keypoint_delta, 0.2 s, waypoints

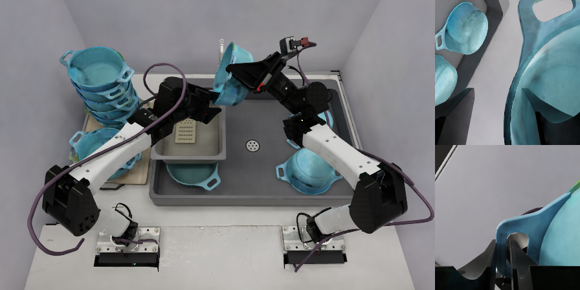R 45 488 491, -79 -47 39, -16 78 61, 12. L 8 672 535, 54 46 70, 15 -88 45, 47. Camera 975, 1 87 50, 100 -2 0

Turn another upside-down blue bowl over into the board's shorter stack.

R500500500498509508502490493 L503492507499497500502491506
